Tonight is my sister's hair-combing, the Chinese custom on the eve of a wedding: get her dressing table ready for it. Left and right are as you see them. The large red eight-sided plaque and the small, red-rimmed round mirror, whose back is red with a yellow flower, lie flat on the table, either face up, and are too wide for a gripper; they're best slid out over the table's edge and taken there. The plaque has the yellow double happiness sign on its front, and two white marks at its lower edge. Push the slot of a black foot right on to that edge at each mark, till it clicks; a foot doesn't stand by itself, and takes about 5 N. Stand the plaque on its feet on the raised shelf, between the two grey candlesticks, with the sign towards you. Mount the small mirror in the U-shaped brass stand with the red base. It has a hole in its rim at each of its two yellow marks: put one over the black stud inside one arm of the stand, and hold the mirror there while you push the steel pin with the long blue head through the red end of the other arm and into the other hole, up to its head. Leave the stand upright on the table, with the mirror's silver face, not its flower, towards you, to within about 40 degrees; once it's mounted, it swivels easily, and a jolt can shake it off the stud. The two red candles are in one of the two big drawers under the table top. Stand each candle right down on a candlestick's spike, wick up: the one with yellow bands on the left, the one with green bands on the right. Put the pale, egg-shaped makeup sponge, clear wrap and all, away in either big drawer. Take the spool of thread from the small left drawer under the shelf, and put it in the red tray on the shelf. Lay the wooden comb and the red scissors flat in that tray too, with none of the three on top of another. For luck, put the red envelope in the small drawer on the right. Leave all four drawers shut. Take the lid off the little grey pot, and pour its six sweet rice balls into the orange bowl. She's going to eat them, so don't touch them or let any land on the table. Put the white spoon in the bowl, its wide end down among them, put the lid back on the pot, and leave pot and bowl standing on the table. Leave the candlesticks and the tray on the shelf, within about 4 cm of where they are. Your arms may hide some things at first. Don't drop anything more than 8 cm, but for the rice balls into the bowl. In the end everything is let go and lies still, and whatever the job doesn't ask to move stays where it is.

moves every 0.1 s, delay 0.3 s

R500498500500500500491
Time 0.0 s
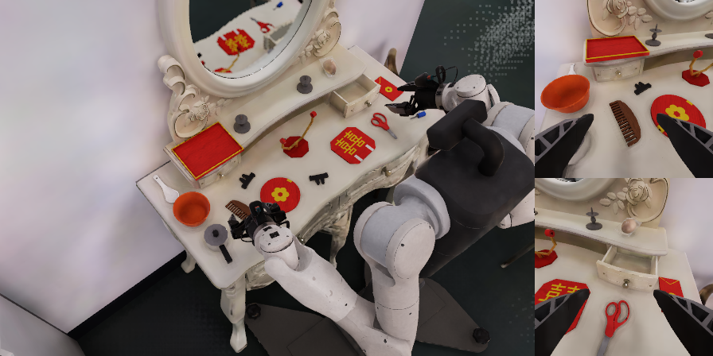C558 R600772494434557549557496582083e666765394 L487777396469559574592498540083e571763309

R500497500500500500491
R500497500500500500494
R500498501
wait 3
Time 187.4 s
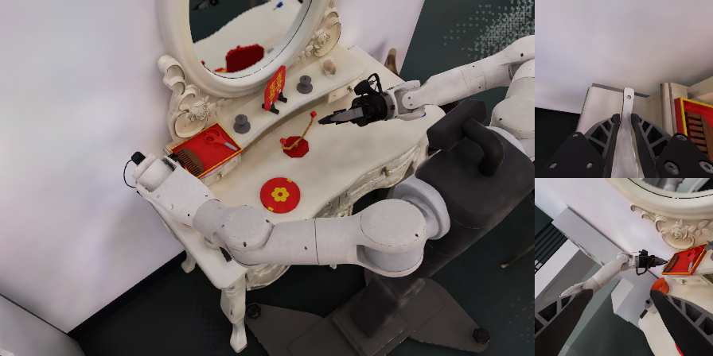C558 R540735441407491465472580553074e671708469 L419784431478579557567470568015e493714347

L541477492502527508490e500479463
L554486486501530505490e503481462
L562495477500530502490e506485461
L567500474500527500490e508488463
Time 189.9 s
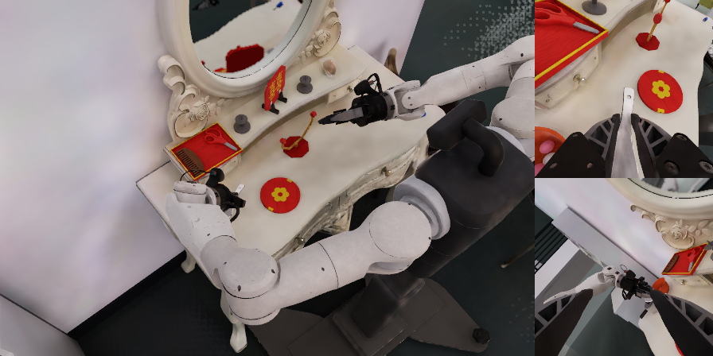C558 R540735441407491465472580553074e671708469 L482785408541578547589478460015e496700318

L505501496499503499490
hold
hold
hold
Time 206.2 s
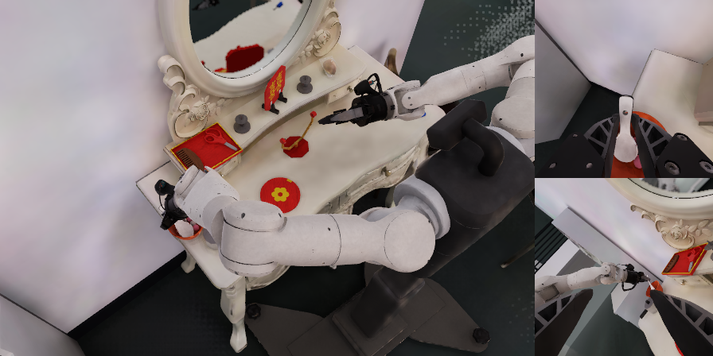C558 R540735441407491465472580553074e671708469 L431783396454586521544502590015e495678332

L499504500497499495490
L498505500497500494490
L498505500497500494490
L498505499497500494490
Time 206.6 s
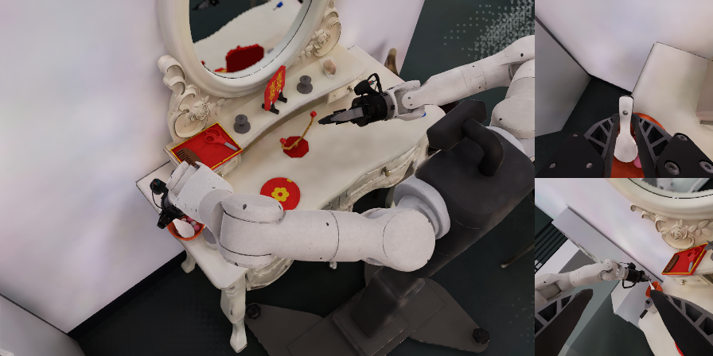C558 R540735441407491465472580553074e671708469 L431784396460590518544502590015e495679336

L498503500498500496490
L498501499
hold
hold
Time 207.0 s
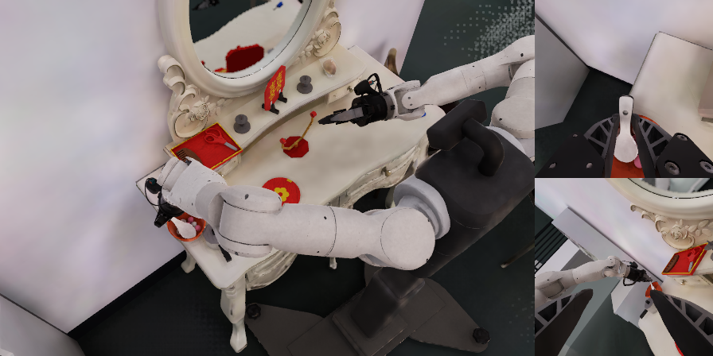C558 R540735441407491465472580553074e671708469 L430786396468594514544502590015e494680341

hold
L500500500500500500515
L500500500500500500515
L500500500500500500513
hold
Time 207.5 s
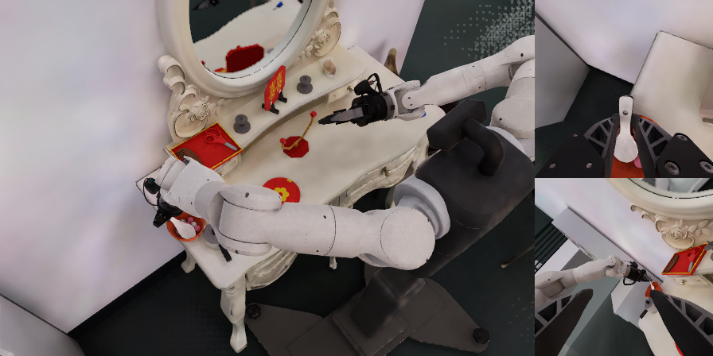C558 R540735441407491465472580553074e671708469 L430786396469594514544502590016e494680342

hold
hold
hold
hold
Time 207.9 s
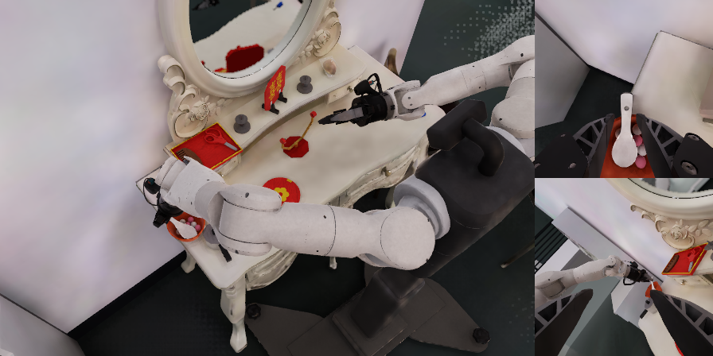C558 R540735441407491465472580553074e671708469 L430786396469594514544502590029e494680341

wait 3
L503486499500500500509
L506471497500500500509
L507463498500500500513
L509465497500500500509
L505480498500500500505
L502494499
hold
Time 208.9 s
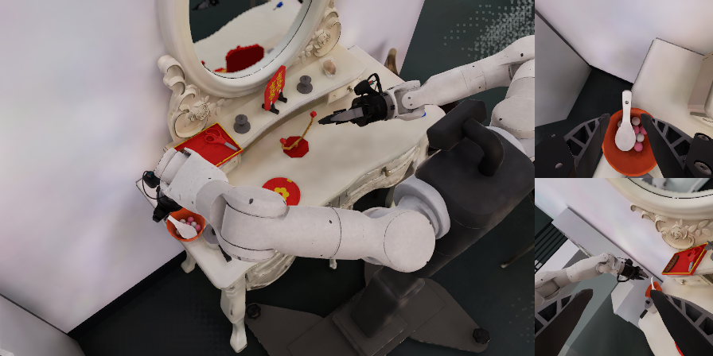C558 R540735441407491465472580553074e671708469 L432775395468594513544502590043e496675337

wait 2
L500501500501500500500e500501499
L497503502503500500500e499503498
L493505504505500500500e498506497
L489507506508500501500e497509497
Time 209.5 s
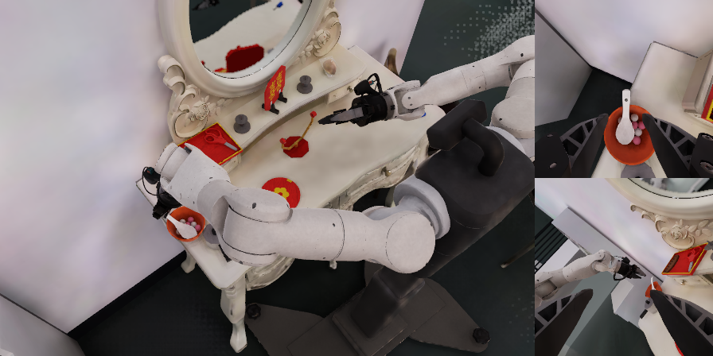C558 R540735441407491465472580553074e671708469 L433772395469594513544502590045e497673335

L486508508510500501500e497510496
L483510507511500501500e496513496
L480509507513500502500e496515494
L478508506514501503500e496516492
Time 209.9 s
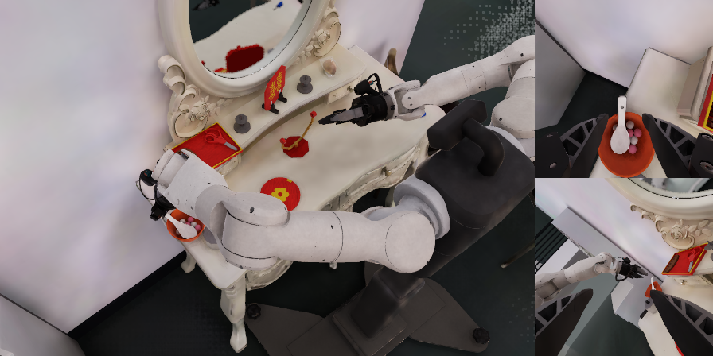C558 R540735441407491465472580553074e671708469 L430774397468592522545494589045e496675333

L478508503514502504500e497517492
L478507500515503505500e497517491
L479506496515504505500e498518489
L481504490514506506500e498519488
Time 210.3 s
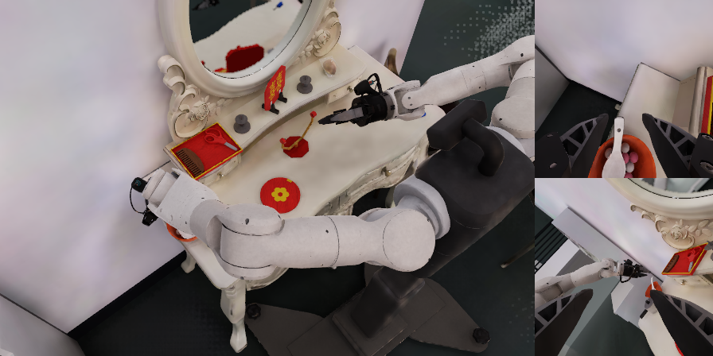C558 R540735441407491465472580553074e671708469 L423778401466585540547478586045e495681331

L484503486513507506500e499518488
L488503482511508506500e500518488
L493503478510510507500e501517487
L498503474509511507500e502516486
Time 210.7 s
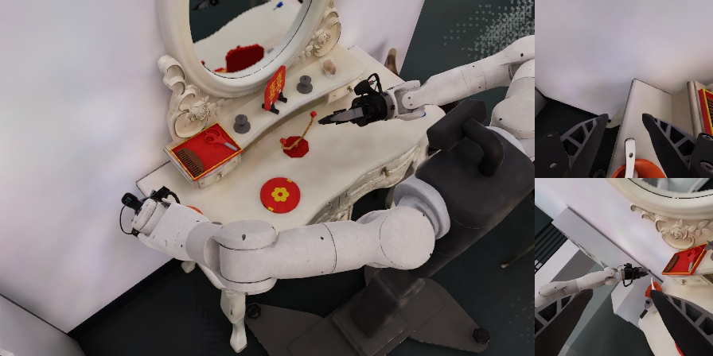C558 R540735441407491465472580553074e671708469 L415779399464571560556465575045e494688327

L504504469507511506500e503515485
L509504467505512505500e504513486
L513505466503513504500e504512487
L516505465502513504500e504511487
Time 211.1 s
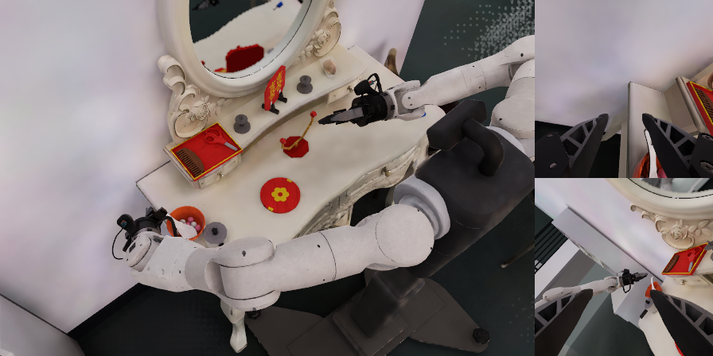C558 R540735441407491465472580553074e671708469 L414780391469558575570461560045e494695321

L519505464502512503500e505509487
L520506465501512502500e505508488
L520506468499511501500e504506490
L518505471499509501500e504504491
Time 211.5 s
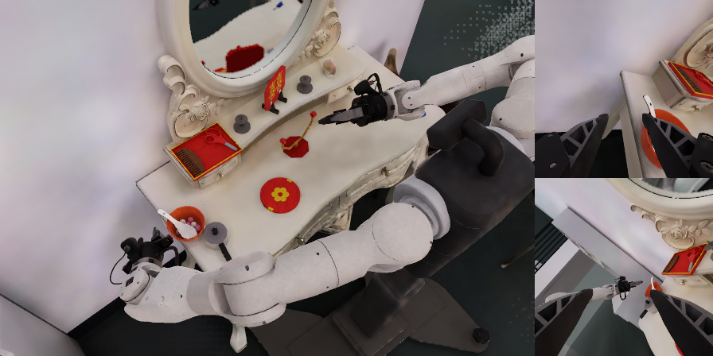C558 R540735441407491465472580553074e671708469 L420782380480553582581462544045e496699316

L516504476499507501500e503503493
L512503481499505500500e503502494
L507501489499503500500e501502497
L502500495e501501499
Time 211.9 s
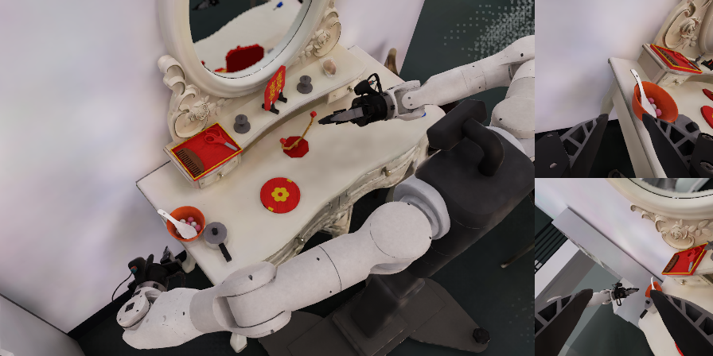C558 R540735441407491465472580553074e671708469 L430784366493552585588463529045e498702312

hold
hold
hold
hold
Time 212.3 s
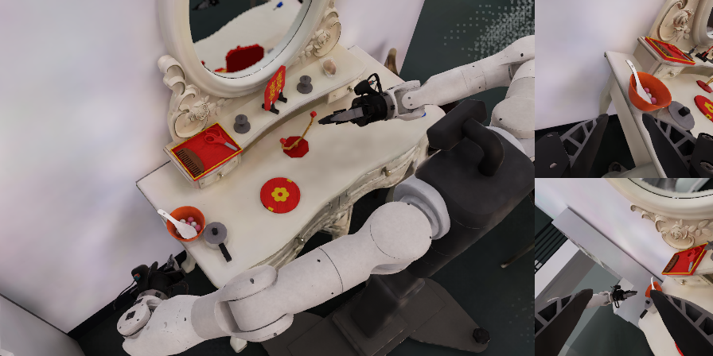C558 R540735441407491465472580553074e671708469 L432785362497553584589464526045e498702311

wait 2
L499502505499505504500e497502507
L501507517495517513500e492505519
L505514532491530521500e488509532
L512520539491536524500e489514537
L516524535494534520500e492517534
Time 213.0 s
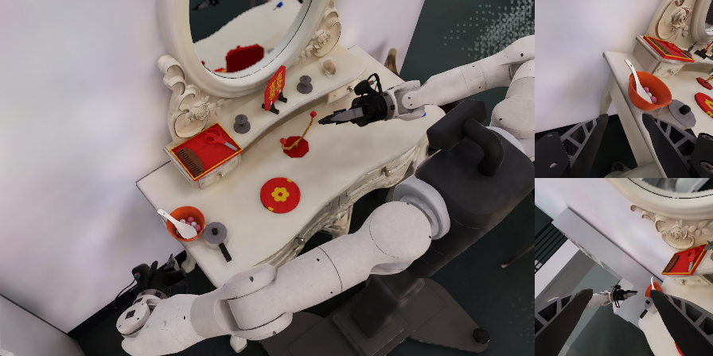C558 R540735441407491465472580553074e671708469 L433786364499555584593469521045e498703313

L513519522497523512500e496515523
L506510508498509505500e499507509
L501502500
hold
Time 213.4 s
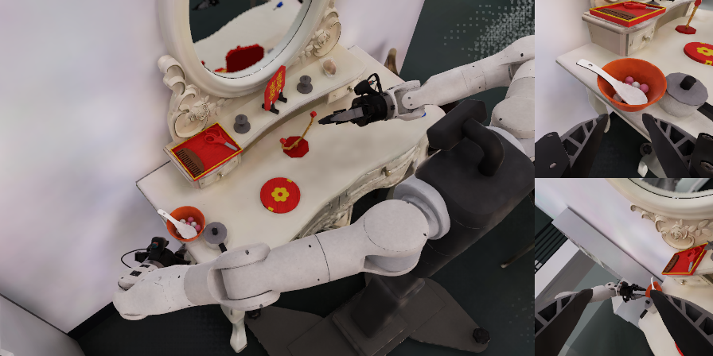C558 R540735441407491465472580553074e671708469 L437792377517565574598496481045e494708325

hold
hold
hold
L502504503500498500500
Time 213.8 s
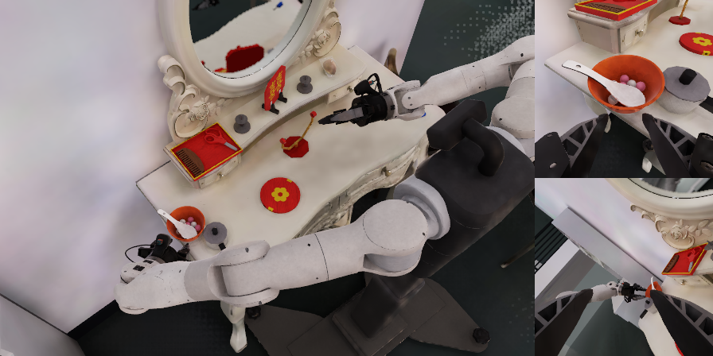C558 R540735441407491465472580553074e671708469 L439795379520567571596500473045e493709327

L504508506500496500500
L507508508500497499500
L506506508501498499500
L504503507
L503501506
L502500508
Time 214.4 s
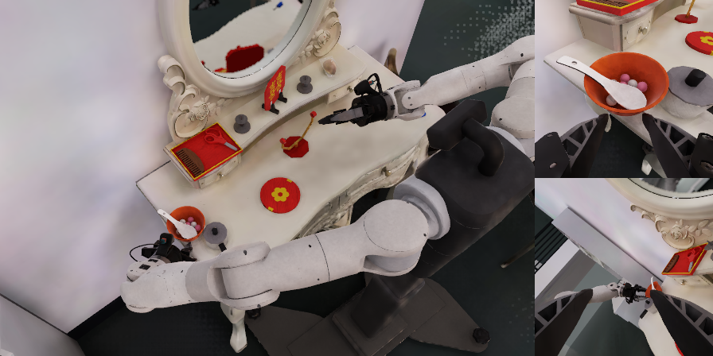C558 R540735441407491465472580553074e671708469 L440797380517567572597500477045e494708326

L502499509
L503500511
L503500512
L504500512
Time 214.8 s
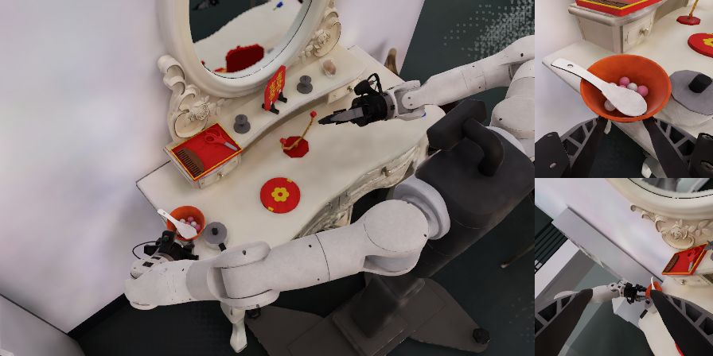C558 R540735441407491465472580553074e671708469 L441798383516567573598500478045e494707326

L504500511
L504500511
L503500511
L503499512
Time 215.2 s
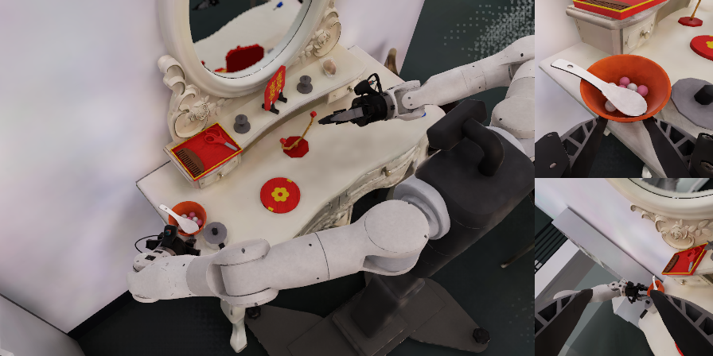C558 R540735441407491465472580553074e671708469 L441798387516567573598500478045e493706326

L503500511
L503500511
L503500511
L502499508
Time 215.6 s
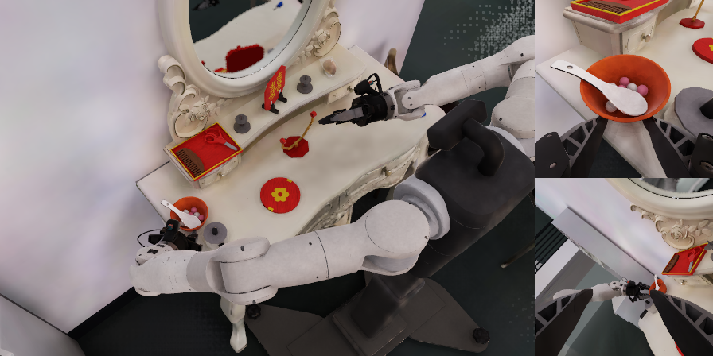C558 R540735441407491465472580553074e671708469 L442798391516567573598500478045e493706328

L502500504
hold
L500499498
L499497495
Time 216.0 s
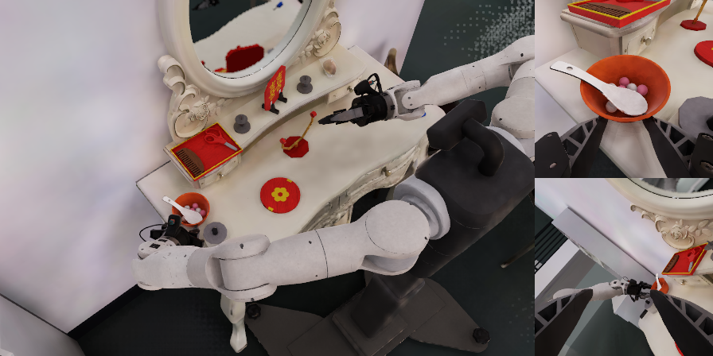C558 R540735441407491465472580553074e671708469 L443798394516567573598500478045e493705329

L498497493
L499497495
L499498495
L499498495
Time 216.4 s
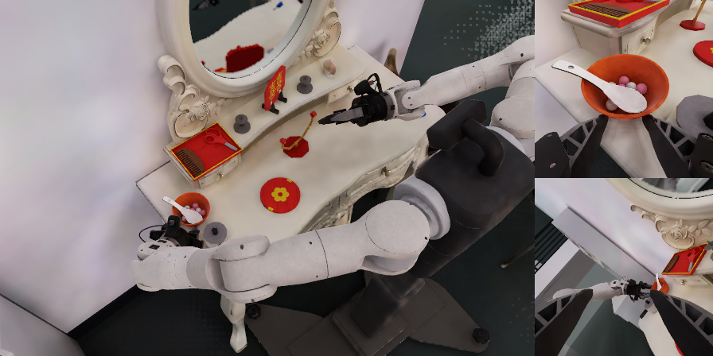C558 R540735441407491465472580553074e671708469 L443797393516567573598500478045e493705328

L499498496
L499498497
L499498496
L499498496
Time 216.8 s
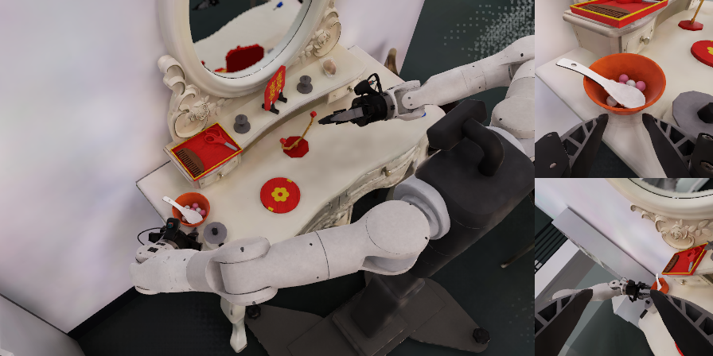C558 R540735441407491465472580553074e671708469 L443797391516567573598500478045e493705327

L499498496
L499498496
L499498495
L499498495
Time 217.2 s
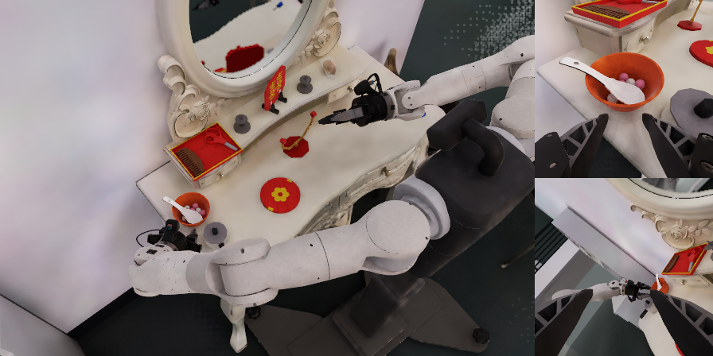C558 R540735441407491465472580553074e671708469 L442796390516567573598500478045e493705326

L499498496
L499498497
L499498498
hold
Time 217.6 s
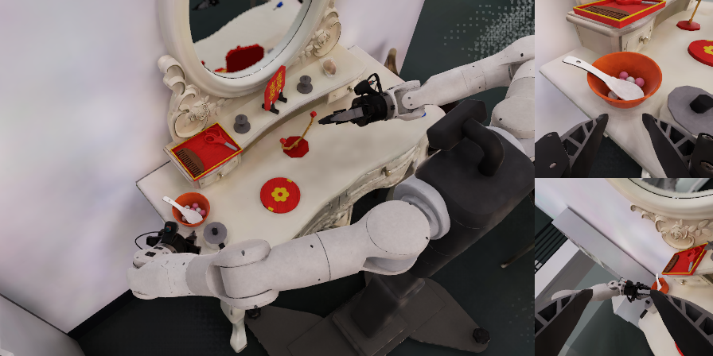C558 R540735441407491465472580553074e671708469 L442795388516567573598500478045e493704325

hold
hold
L500496501500500500489
L500493503500500500489
L500477514502496499493
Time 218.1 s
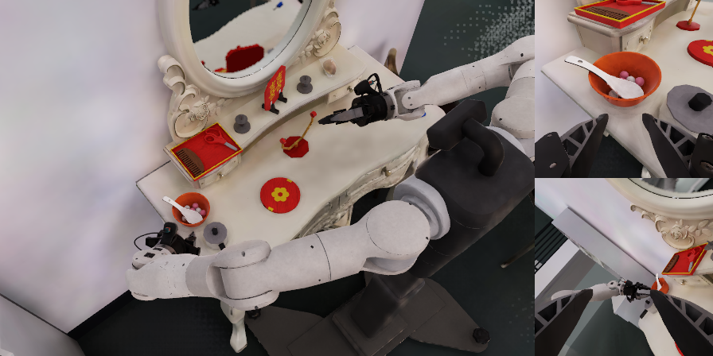C558 R540735441407491465472580553074e671708469 L442795387516567573598500478045e494704324

L499463524504491498500
L503470525505492498500
L507486519503495498500
L507495514501495498500
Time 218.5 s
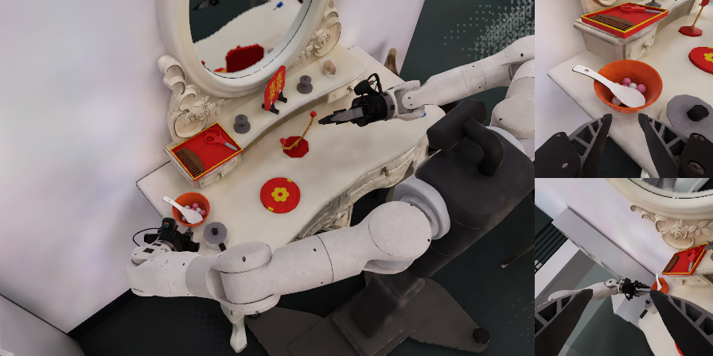C558 R540735441407491465472580553074e671708469 L441789390513566574599499483035e494701322

L505494514501495499500
L506494514501495499500
L506493514501495499500
L506494514501496499500
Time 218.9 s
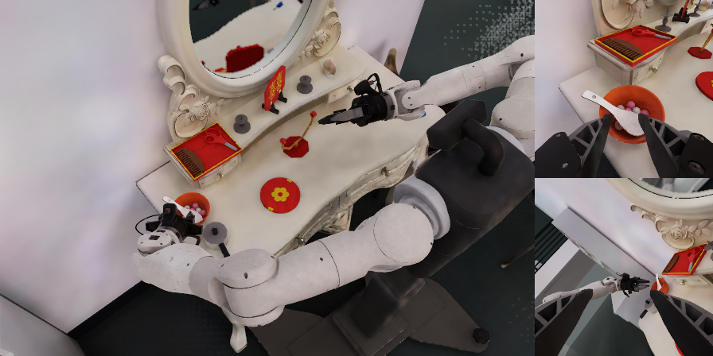C558 R540735441407491465472580553074e671708469 L442782397507563577600498492035e496698316

L507497514500495499500
L508500514500494499500
L510500514500494499500
L510501514500494499500
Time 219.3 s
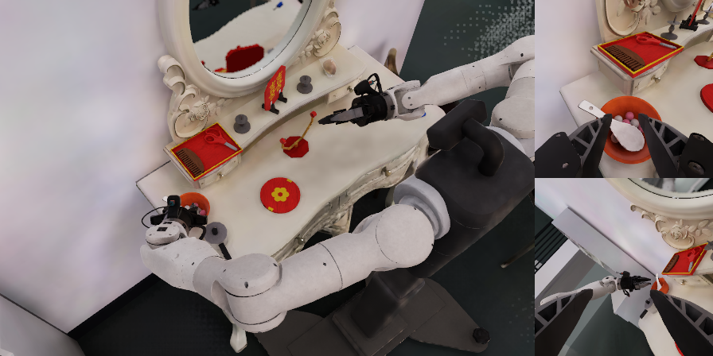C558 R540735441407491465472580553074e671708469 L443781402502563578600497500035e497697313

L510500514501494499500
L510501514500494499500
L507500509500497499500
L508500509500497499500
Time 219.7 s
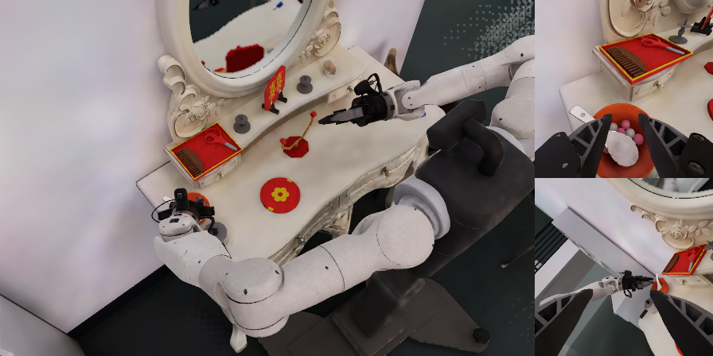C558 R540735441407491465472580553074e671708469 L446781407495563577599496510035e498697312

L508501510500495499500
L512502512500494499500
L512502512499494499500
L513503512499494499500
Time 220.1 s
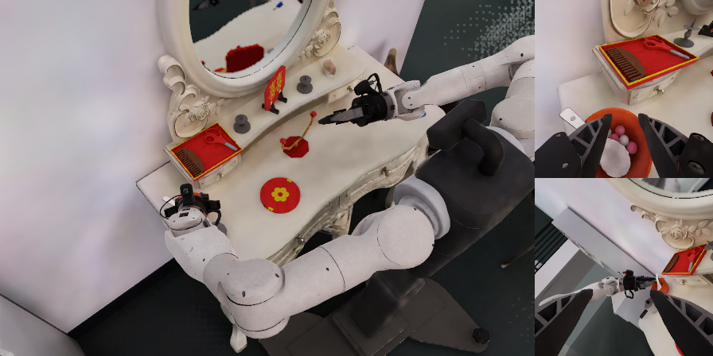C558 R540735441407491465472580553074e671708469 L448782410491564577599495516035e498697311

L512502512499495500500
L513503511499495499500
L513503511499494499500
L513504511498494500500
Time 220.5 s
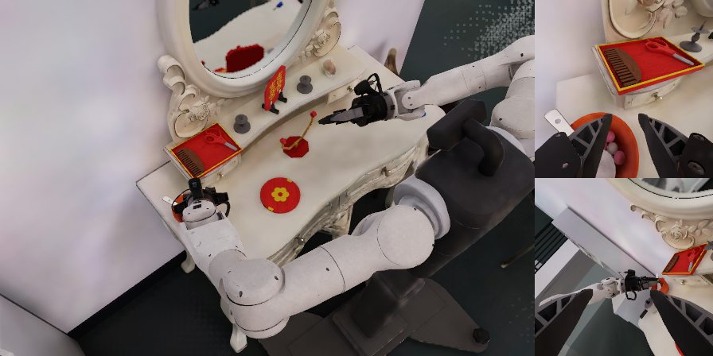C558 R540735441407491465472580553074e671708469 L452783415483564575596495526035e498697311

L514504511498494500500
L514503511498494499500
L512503509499496499500
L511503509499495500500
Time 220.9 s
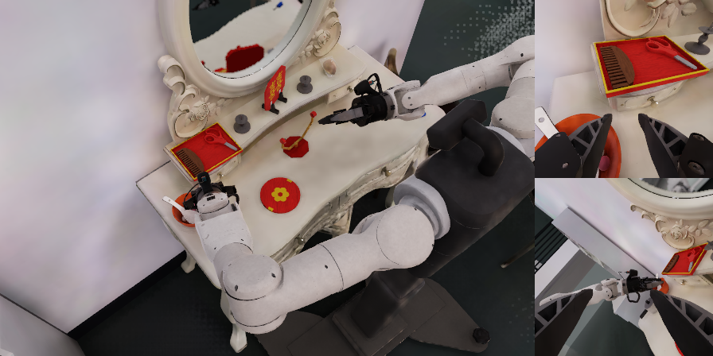C558 R540735441407491465472580553074e671708469 L456784419476566571593495536035e497696313

L510504508498494500500
L513503510498495500500
L510503508499495500500
L510504508499496500500
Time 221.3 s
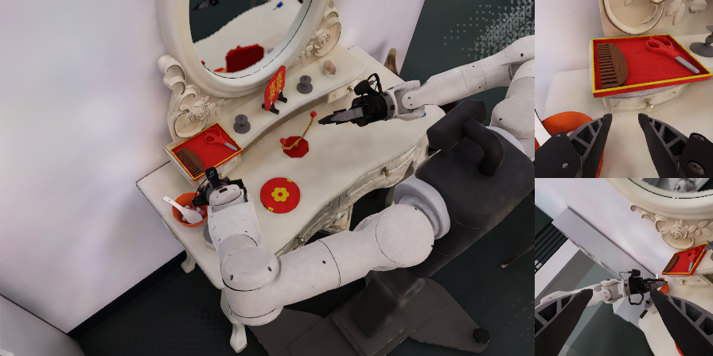C558 R540735441407491465472580553074e671708469 L460785422470568567590496544035e496696317

L509504507499496500500
L508503506499496500500
L507503505499497500500
L507502505499497500500
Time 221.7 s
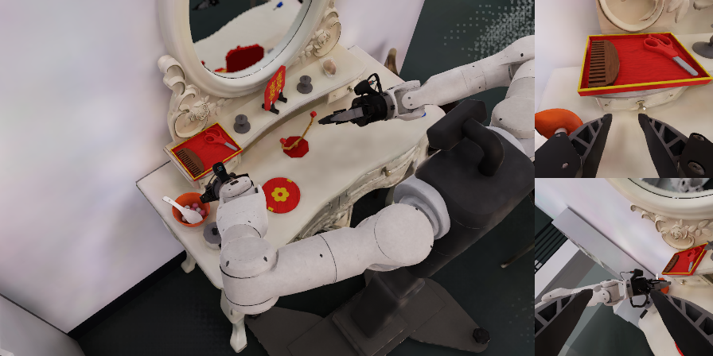C558 R540735441407491465472580553074e671708469 L463787425465569564586497551035e494695322

L507502505499497500500
L507502505499498500500
L506502504499498500500
L505502503500498499500
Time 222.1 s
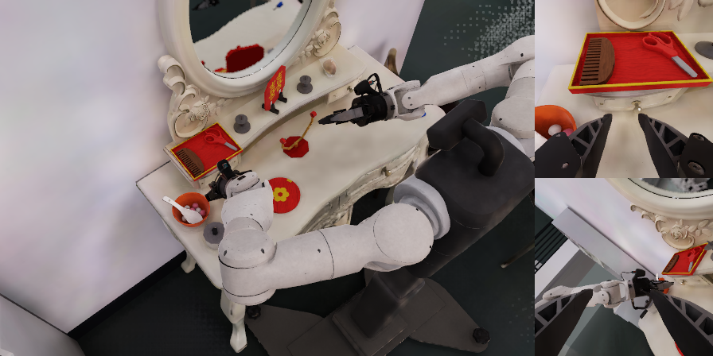C558 R540735441407491465472580553074e671708469 L465787427461569561583498555035e493695325

L505502504500498499500
L505502504499497500500
L506501504
L506502504499498500500
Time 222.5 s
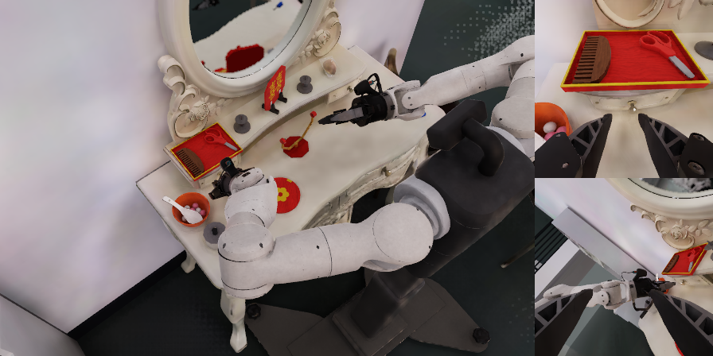C558 R540735441407491465472580553074e671708469 L466788428459570559581498558035e493695328

L505502503499497500500
L506502504
L505502504500498500500
L505502503499498500500
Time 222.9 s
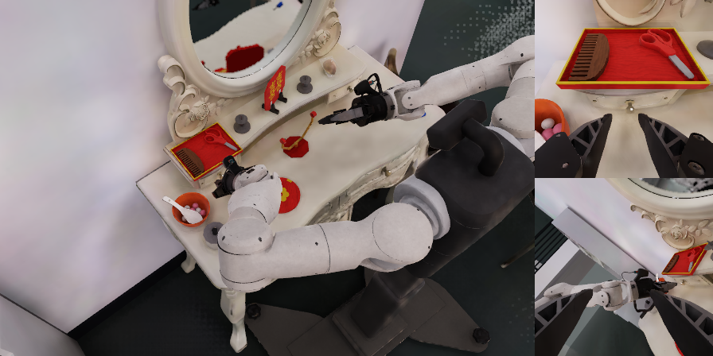C558 R540735441407491465472580553074e671708469 L468789429456570556579500562035e492695331

L504501502
L502501501
L502501501
L502501501
